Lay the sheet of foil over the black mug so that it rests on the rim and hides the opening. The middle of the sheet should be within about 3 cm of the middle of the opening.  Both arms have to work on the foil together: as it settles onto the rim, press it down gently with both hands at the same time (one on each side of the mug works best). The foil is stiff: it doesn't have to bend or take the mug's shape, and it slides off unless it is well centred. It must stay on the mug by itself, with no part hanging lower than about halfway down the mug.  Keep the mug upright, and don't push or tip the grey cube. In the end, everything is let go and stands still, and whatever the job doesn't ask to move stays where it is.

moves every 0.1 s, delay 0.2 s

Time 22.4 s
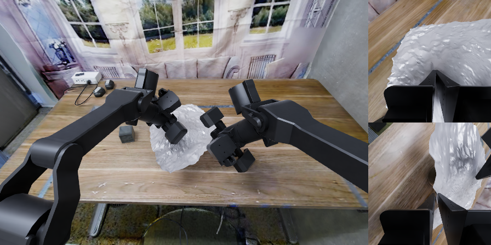C547 R521609327459585533442448562004 L491608353546577543556512418000

R500503500 L500505500
R499502500 L501506499
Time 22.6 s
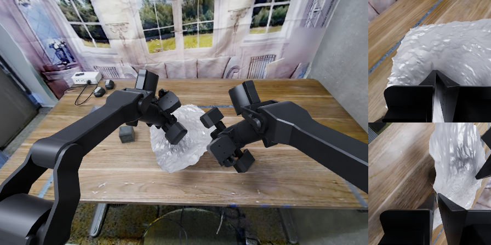C547 R521610327459585534442447562004 L491608353546577544556512418000

R500503500 L500506499
L500505499
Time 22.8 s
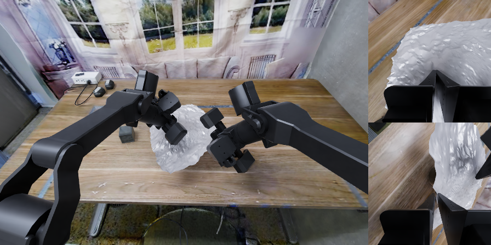C547 R521610327459585534442447562004 L491609353546577544556513418000

L501504499
L501502499
